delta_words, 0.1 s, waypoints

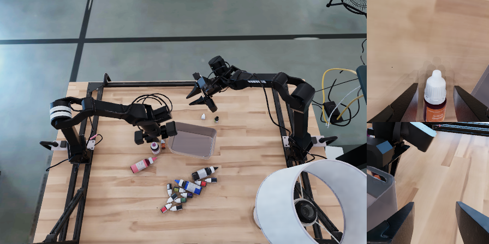R 18 892 519, -86 39 -33, -35 2 94, 31. L -112 993 371, 27 96 -9, 96 -25 16, 26. Camera 1019, -1 91 42, 100 1 0

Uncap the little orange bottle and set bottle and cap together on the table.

R right 0 tipaway 0 open 1 L right 4 down 9 near 1 tipleft 1 close 1
